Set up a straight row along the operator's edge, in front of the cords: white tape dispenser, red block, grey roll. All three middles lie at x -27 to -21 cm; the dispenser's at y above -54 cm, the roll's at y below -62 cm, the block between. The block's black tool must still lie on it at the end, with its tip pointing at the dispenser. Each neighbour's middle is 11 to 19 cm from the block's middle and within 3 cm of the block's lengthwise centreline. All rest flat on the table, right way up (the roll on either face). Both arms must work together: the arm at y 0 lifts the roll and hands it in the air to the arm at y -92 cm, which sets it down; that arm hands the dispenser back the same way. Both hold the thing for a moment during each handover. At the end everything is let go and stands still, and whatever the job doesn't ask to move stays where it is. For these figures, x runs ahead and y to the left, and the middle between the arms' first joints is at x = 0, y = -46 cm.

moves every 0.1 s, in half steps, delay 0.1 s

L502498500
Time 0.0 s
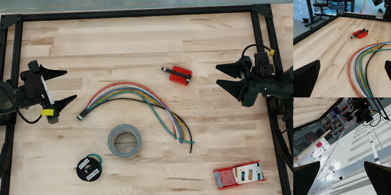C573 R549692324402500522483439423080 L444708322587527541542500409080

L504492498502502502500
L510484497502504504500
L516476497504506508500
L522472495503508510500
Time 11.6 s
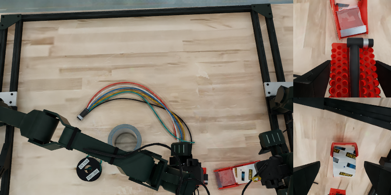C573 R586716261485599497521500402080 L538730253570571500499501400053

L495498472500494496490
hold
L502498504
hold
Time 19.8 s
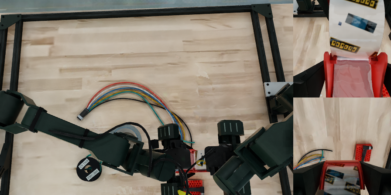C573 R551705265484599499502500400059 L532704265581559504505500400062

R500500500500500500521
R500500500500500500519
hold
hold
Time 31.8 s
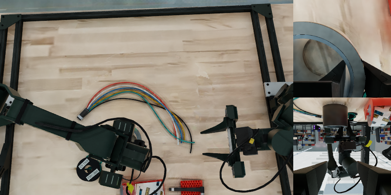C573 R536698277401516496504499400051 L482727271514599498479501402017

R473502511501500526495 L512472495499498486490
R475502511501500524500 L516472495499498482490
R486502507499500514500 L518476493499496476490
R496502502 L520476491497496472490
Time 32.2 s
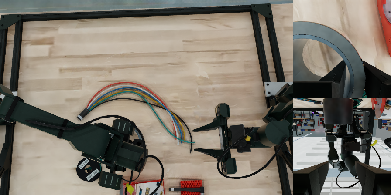C573 R532698279400501496504500400047 L484723270523597497480502402017

L524480491498496470490
L524480491498496470490
L524480491498496470490
L522478491498496470490
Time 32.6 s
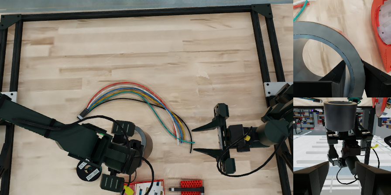C573 R531699279400501496504500400047 L489720268542591496483504401017

L524478491498496468490
L524478491498496468490
L525480489496496470490
L522478491496496470490
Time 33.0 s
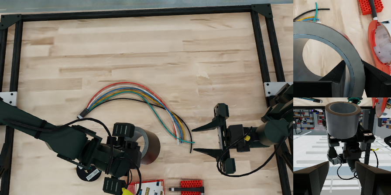C573 R531699279400501496504500400047 L494716266562578496487505401017

L522478491498496468490
L522478491498496468490
L522478491498496470490
L522478491498496470490
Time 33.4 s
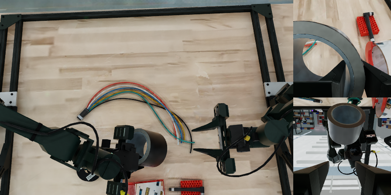C573 R531699279400501496504500400047 L499712264577563496491505401017

L524476491498496470490
L523478489498496470490
L522478491498496470490
L522478491498496468490
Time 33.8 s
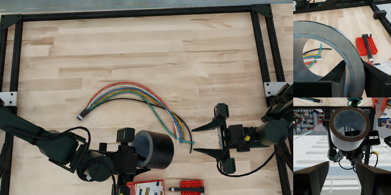C573 R531699279400501496504500400047 L503709262588548497494505400017

L522478491498496468490
L520478491498496470490
L512486495497498482490
L512486495497498484490
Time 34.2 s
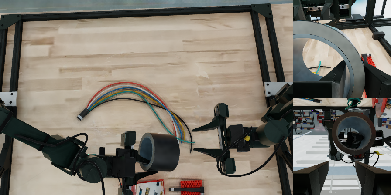C573 R531699279400501496504500400047 L508705260596530498497505400017

L514486495499498480490
L514484495499498480490
L512484495499498482490
L512486495497496482490
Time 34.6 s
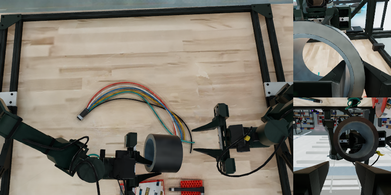C573 R531699279400501496504500400047 L510703259598518499498504400017

L512488495499496484490
L510488495499498486490
L508488494499500486490
L508488496499498488490
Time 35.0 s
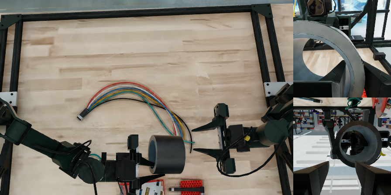C573 R531699279400501496504500400047 L513702259600508501500503400017

L508490498499498490490
L508488498499498490490
L506490496499498488490
L506490496499498488490
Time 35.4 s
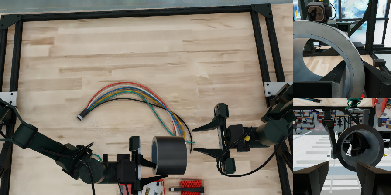C573 R531699279400501496504500400047 L514700258600500502502502400017

L506492498499498490490
L506490496499500490490
L508490496499500490490
L508490496499498490490
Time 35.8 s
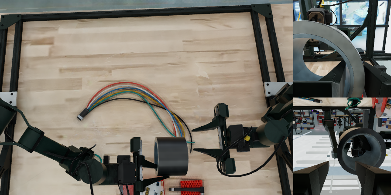C573 R531699279400501496504500400047 L515699257600494502502501400017

L506488496499498490490
L506490498499498490490
L504492498500500492490
L502494500
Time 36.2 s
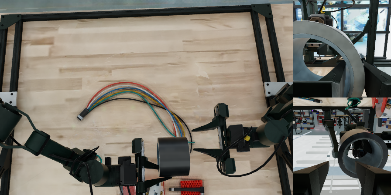C573 R531699279400501496504500400047 L517698257599488504504500400017

hold
hold
L500496498
L500496498
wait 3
R492500502
R482500499
